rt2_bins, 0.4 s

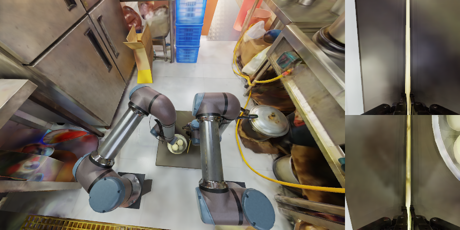R 457 -119 77, 0 0 -100, 24 97 0, 6. L 486 138 78, -3 0 -100, -8 -100 0, 7. Camera 73 13 1197, 49 6 -87, 7 -100 -3

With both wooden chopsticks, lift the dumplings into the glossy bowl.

0 128 128 143 128 128 128 161 128 128 143 128 128 128 161
